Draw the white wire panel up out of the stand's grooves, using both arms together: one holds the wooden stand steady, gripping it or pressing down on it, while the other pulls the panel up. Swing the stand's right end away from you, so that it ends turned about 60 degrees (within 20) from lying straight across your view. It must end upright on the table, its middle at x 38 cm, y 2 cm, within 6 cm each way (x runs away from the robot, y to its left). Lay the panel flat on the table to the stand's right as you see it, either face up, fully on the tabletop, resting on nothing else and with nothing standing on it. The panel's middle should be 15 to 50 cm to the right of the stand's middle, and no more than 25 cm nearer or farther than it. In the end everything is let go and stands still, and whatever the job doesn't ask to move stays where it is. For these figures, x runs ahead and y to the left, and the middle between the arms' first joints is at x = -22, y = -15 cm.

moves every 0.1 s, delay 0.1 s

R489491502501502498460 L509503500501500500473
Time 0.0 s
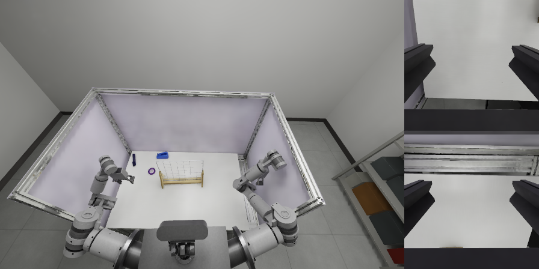C550 R610784382501600500501500400076e568753357 L371795376503600503600497505075e343765335

R479484503501505495460 L519508499501500500474
R464479505503505494466 L528512499503500500482e501502497
R455477505506504494485e455489483 L533514499505500500500e500503495
R450480505509502494500e456495475 L534515499506500500500
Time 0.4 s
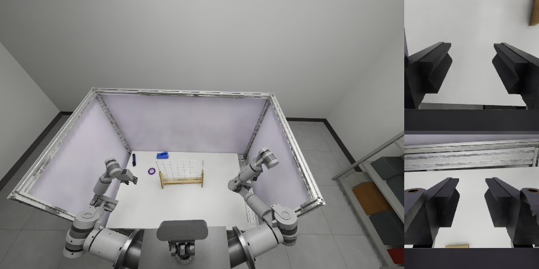C550 R598777383508600504494504400027e558750353 L380798377503600508600497505045e346767334

R448485504511501495500 L535514500506500500500
R447490503513499496500 L535515499506500501500
R445493502514497497500 L534516499507500501500e513510493
R445498501515495498500e499531469 L534516500508500500500e512510491
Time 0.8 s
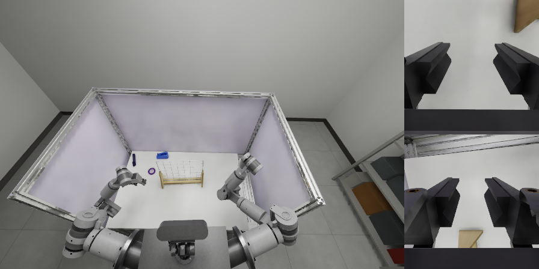C550 R578770384514597519492521402027e542750341 L392803377501599516600498505046e351771332

R446501502516495499500e512536474 L534516501509500500500
R450505501516494499500 L534517502510500501500
R451506501516493499500 L533518502510500501500
R451508502515492500500e518530475 L531519504511500501500
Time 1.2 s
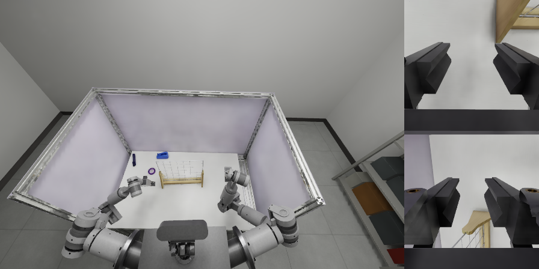C550 R551770384512588546499547412027e544764327 L409811379499595533600499505046e357776327

R452509502515492500500 L529519505512500501500e514516477
R452511503516492501500 L524518505512500501500e510516474
R449512503517491502500e526529469 L520518506512499500500
R449515503516490502500e534527477 L514517508512499500500
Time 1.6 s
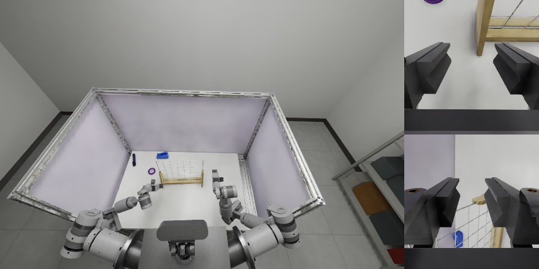C550 R529773385503574568506567426027e552777313 L421818383498587550600499505046e362781319

R449516505516490503500 L510516508512500501500
R449518506516491504500 L506513506510500501500
R448519506515490505500e536515501 L501510505507500501500e497506483
R449519508513490506500e533510512 L500505502503500501500e500505487
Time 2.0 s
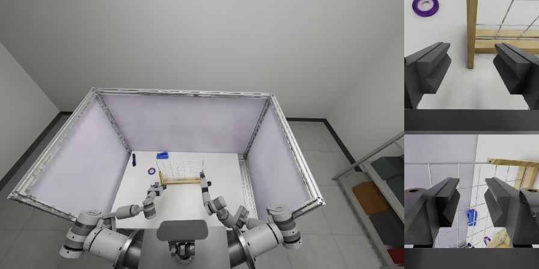C550 R509778386490557582510582444027e564786305 L425823386498578562600499505046e361783313

R451520511512491506500 L499503499
R450520513510491508500
R451521514508490508500
R463517513505493507500
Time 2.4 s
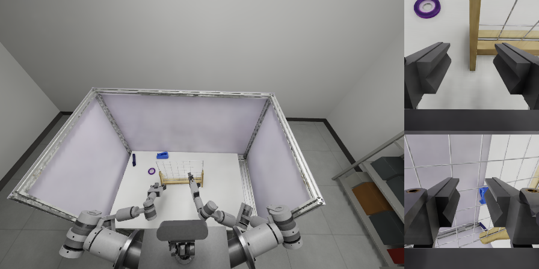C550 R483788390470538588505592462027e576789310 L424825386496576565600500505046e361785310

R473512511503495505500
R486505505501497502500 Le502503493
R498501501 Le502503493
hold
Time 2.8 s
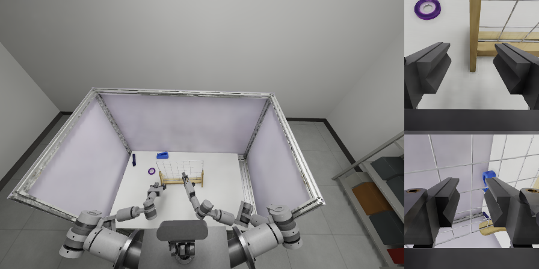C550 R474793393462533587503594465027e577789312 L424824387496576565600500505046e361785309

hold
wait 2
R495503510 L501511504
R489505519 L502523508
R489505522 L501525513
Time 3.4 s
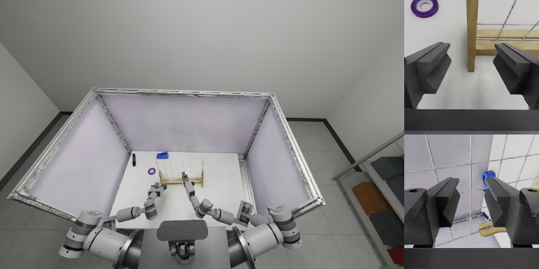C550 R472794396463533587503594465027e577788313 L425828388497576565600500505046e361785309

R490506521500501501500 L500524516500501500500
R491506520e490497501 L500519514
R492506517e491497500 L500516513
R495504512 L500511509
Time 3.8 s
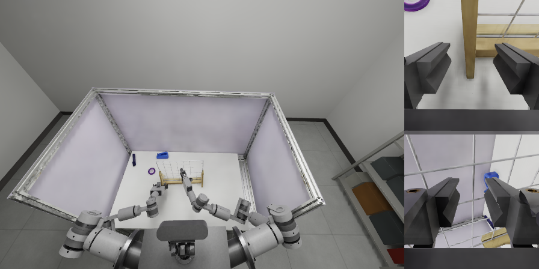C550 R468797405463533587502594465027e573786317 L425838393497576564600500504046e359785309

R497502508 L500506505
R498500503500500500472 L500503502500500500460
R500500500500500500472 L500500501500500499460
R500500500500500500484 L500500500500500499465
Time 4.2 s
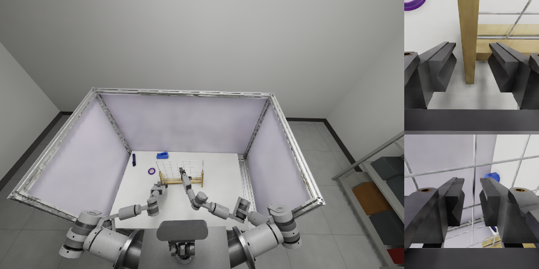C550 R467798407463533587502594465010e572785318 L425840396497576565600500504025e359784310

L499500500500500500485
L500500500500500500490
L500500500500499500489
L500500500500499500489
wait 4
R500495500
R500490500
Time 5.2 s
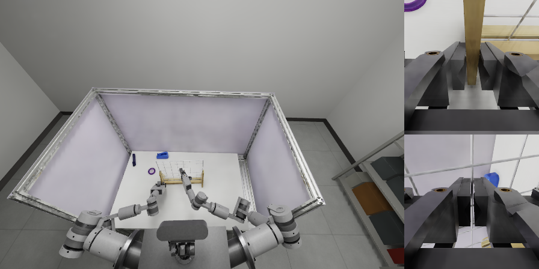C550 R467798407463533587502594465003e571785318 L425840396497576565600500504012e359784310

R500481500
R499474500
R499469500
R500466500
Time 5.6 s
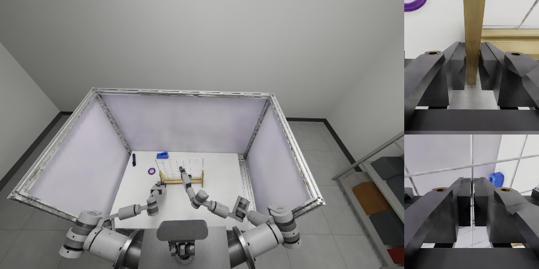C550 R467791407464534587503594465003e570784319 L425840396497576565600500504012e359784310

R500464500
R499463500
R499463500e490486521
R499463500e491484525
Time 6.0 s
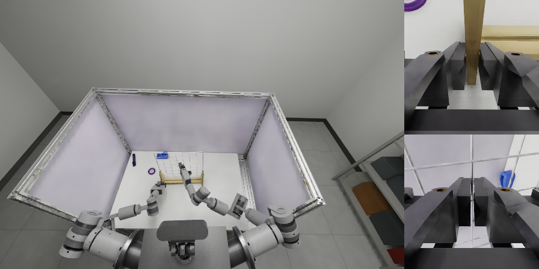C550 R467774407463533587503594465001e565780323 L425840396497576565600500504012e359784310

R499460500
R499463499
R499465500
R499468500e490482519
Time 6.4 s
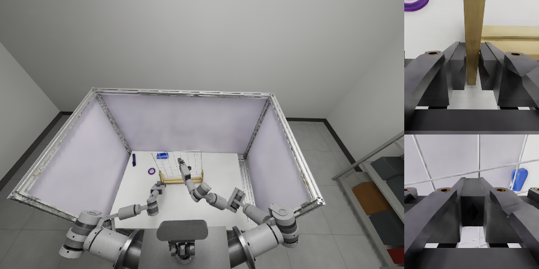C550 R467758408464533587503594465000e559774331 L424840396497576565600500505012e359784310

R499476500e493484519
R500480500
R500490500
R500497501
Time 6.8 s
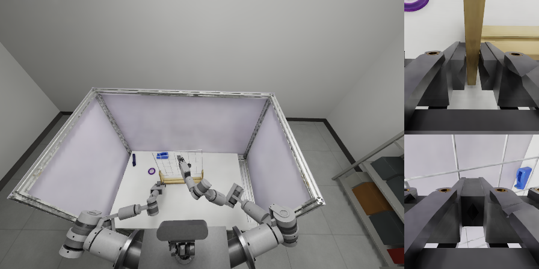C550 R467749407464534587503594465000e556768336 L424840396497576565600500505011e359784310

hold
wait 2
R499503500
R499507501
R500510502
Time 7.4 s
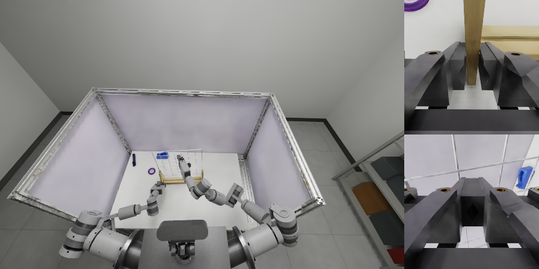C550 R466748408463533587502594465000e556768337 L424840396497576565600500505011e359784310

R500512502
R500508501e506501504
Re503498505
hold
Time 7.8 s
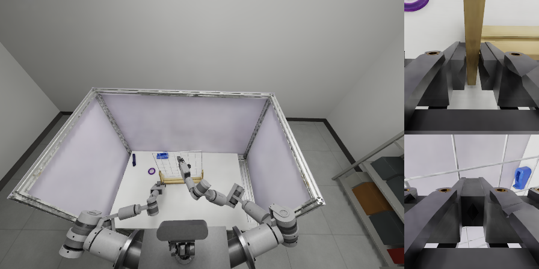C550 R466753408463534587502594465000e558770336 L424840396497576565600500505011e359784310

hold
hold
R500506500
R500512500
R501520500
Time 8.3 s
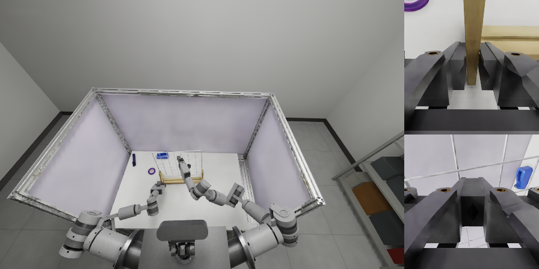C550 R466753408463533587502594465000e558769337 L424840396497576565600500505011e359784310

R502526499
R503528499
R502528499e515508499
R502525498e513506500
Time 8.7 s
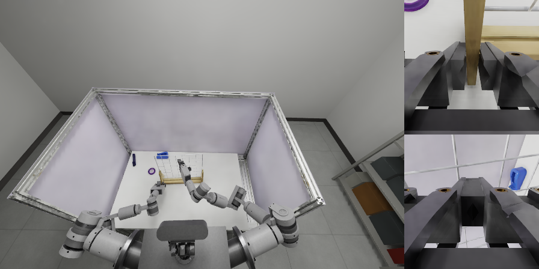C550 R467764408463533587501594465000e563774334 L424840396497576565600500505011e359784310

R503522498
R502518498
R501516498
R501512498
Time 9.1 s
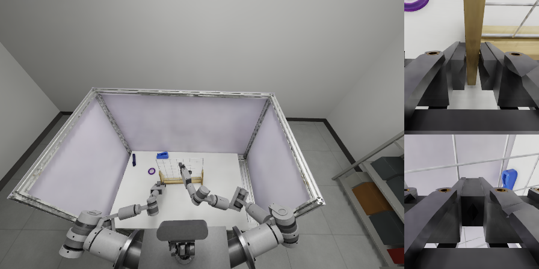C550 R468774407463533587502594465000e567777333 L424840396497576565600500505011e359784310

R501509499
R501509498
R501509497
R505505488
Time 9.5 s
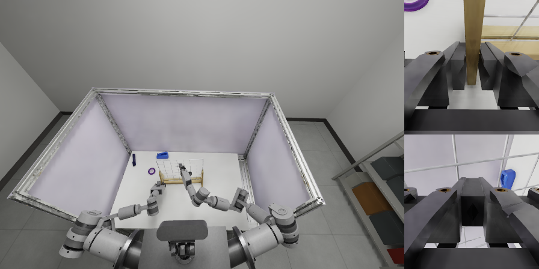C550 R468776406463533587502594465000e569778332 L424840396497576565600500505011e359784310

R508502479
R507507478500500500514
R507513479500500500509
R505524486500500500521e509513478
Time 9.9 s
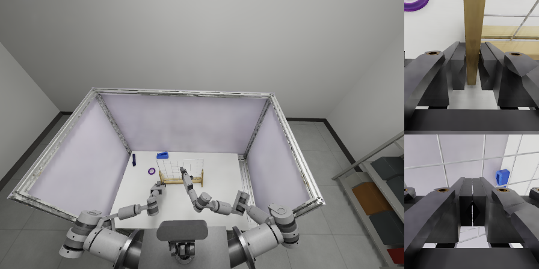C550 R471779398463532587502594466004e572782327 L424840396497576565600500505011e359784310

R502532494500500500514e510513476
R500530498499500500518
R499525502500500499510
R499514502500500499506
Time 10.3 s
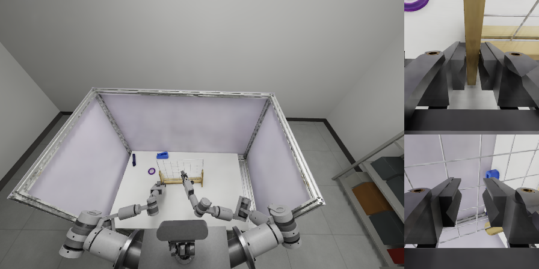C550 R471791396463533587501594465025e575786320 L424840396497576565600500505011e359784310

R500503500e499503492
Re499502492
hold
hold
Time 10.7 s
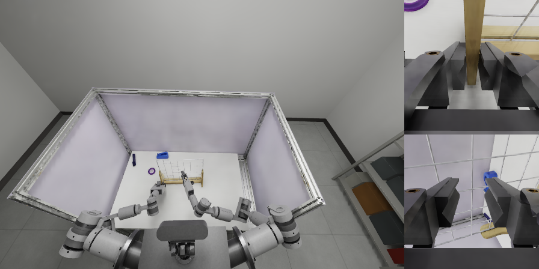C550 R471793396463533587502594466028e576786319 L424840396497576565600500505011e359784310

hold
R495505516
R490510532
R490508528
R493506520e491499495
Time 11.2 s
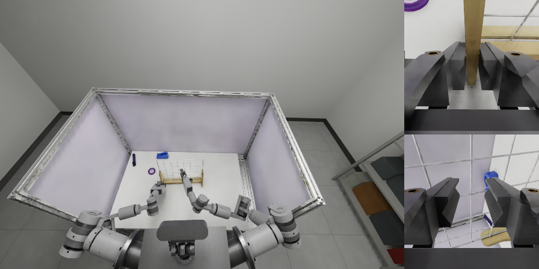C550 R469796402463533587502594465028e574785321 L424840396497576565600500505011e359784310

R496505513e493502489
R497504506
R499502503500500500472
R500500501500500500472
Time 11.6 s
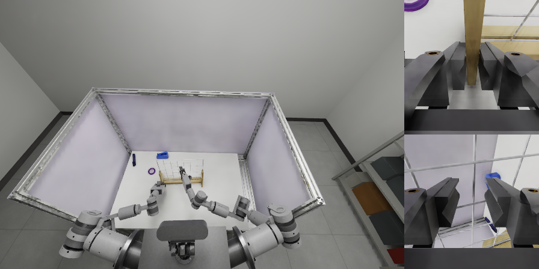C550 R466798409463533587502594466022e572785320 L424840396497576565600500505011e359784310

R500500500500500500483
hold
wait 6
R500495500
R500490501
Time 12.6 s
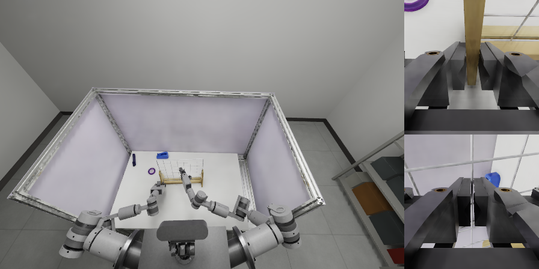C550 R466798409463533587502594465003e572785320 L424840396497576565600500505011e359784310

R500482500
R500474500
R500469500e492496503
R500466500e491494506
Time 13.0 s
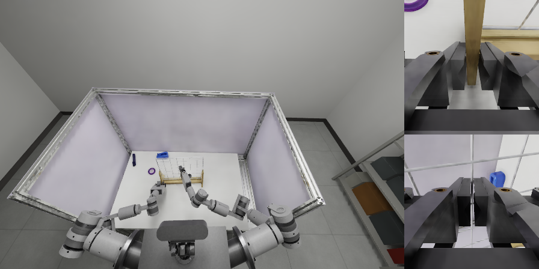C550 R466791409463533587502594465003e571784321 L424840396497576565600500505011e359784310

R499465500
R500463500
R500462500
R499463500e490485521
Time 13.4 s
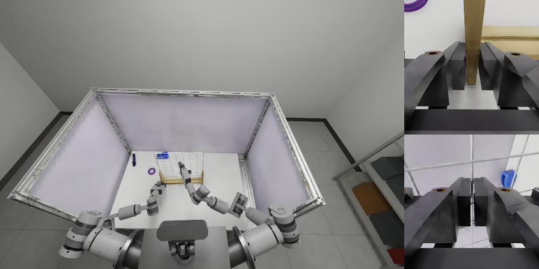C550 R467774409463533587503594465003e565780325 L425840396497576565600500504011e359784310

R499463500e490482524
R500462501
R499465500
R499468500
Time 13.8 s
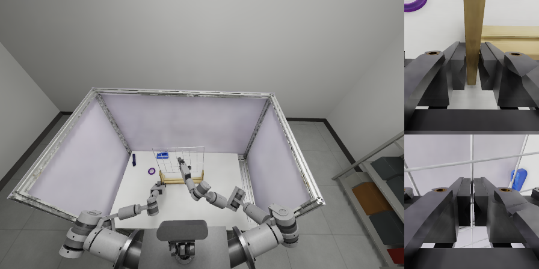C550 R467760409464534587503594465003e561774332 L425840396497576565600500504011e359784310

R499475500e492486515
R499482499e495487514
R499490499
R500497500
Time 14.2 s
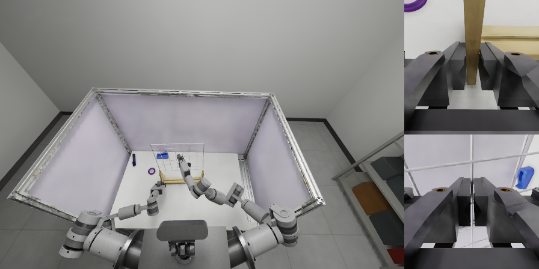C550 R466749409463534587503594465003e556768337 L425840396497576565600500504011e359784310

hold
hold
R513499502497500500498 L500500500500498500490
R526497505494500500498 L500500499500497500490
R542497508491501501498 L501500497500493500490
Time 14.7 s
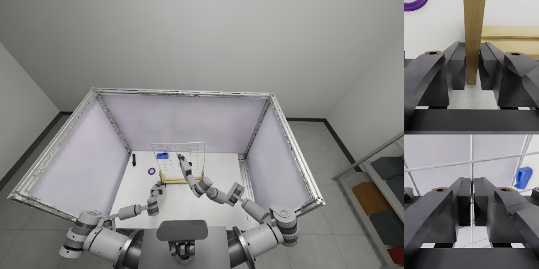C550 R470748409463536585503592462003e557767339 L425840396496576565600500506011e361785309

R552497509488501501498 L501500496500489500490
R556501511486501500498 L502500496500489500490
R556503511485501501498 L502500496500490500490
R555508510484501501498 L502500496500489500490
